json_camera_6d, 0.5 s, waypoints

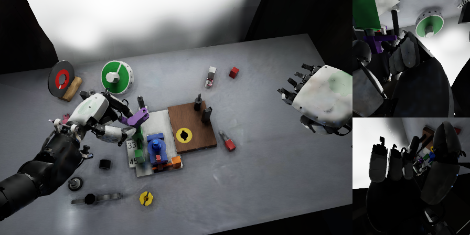R 271 -19 507, -31 35 89, 67 74 -6, 34, tips 43 104 69, 46 44 74, 27 74 4, 40 74 -9, 51 73 -27. L -117 15 594, 98 -6 16, -13 -89 44, 22, tips 36 -96 68, 35 -47 70, 12 -75 5, 24 -77 -10, 38 -77 -26. Camera 640, 0 -43 -90
{"right": {"position": [0.271, -0.019, 0.507], "rotation": [0.675, -0.576, 0.460, 0.670, 0.740, -0.058], "gripper": 0.034, "thumb": [0.043, 0.104, 0.069], "index": [0.046, 0.044, 0.074], "middle": [0.027, 0.074, 0.004], "ring": [0.040, 0.074, -0.009], "little": [0.051, 0.073, -0.027]}, "left": {"position": [-0.117, 0.015, 0.594], "rotation": [-0.119, 0.455, 0.883, -0.129, -0.889, 0.440], "gripper": 0.022, "thumb": [0.036, -0.096, 0.068], "index": [0.035, -0.047, 0.070], "middle": [0.012, -0.075, 0.005], "ring": [0.024, -0.077, -0.010], "little": [0.038, -0.077, -0.026]}}

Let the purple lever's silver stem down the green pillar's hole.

{"right": {"position": [0.271, -0.019, 0.507], "rotation": [0.672, -0.584, 0.456, 0.674, 0.737, -0.049], "gripper": 0.040, "thumb": [0.043, 0.103, 0.069], "index": [0.046, 0.045, 0.074], "middle": [0.027, 0.074, 0.004], "ring": [0.040, 0.074, -0.009], "little": [0.051, 0.073, -0.027]}, "left": {"position": [-0.117, 0.021, 0.605], "rotation": [-0.140, 0.457, 0.879, -0.119, -0.889, 0.443], "gripper": 0.000, "thumb": [0.036, -0.097, 0.069], "index": [0.035, -0.047, 0.070], "middle": [0.012, -0.075, 0.005], "ring": [0.024, -0.077, -0.010], "little": [0.038, -0.077, -0.026]}}
